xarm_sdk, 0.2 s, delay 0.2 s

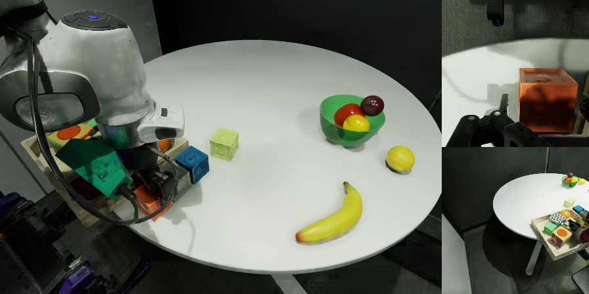R 382 -81 39, 0 0 -100, 2 100 0, 80. Camera 202 -407 492, 57 45 -69, 60 -80 -3
arm.set_servo_cartesian([381.9, -80.6, 39.4, 180.0, 0.0, 178.7])
arm.set_gripper_position(773)

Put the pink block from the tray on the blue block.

arm.set_servo_cartesian([368.7, -75.9, 60.5, 180.0, 0.0, 178.7])
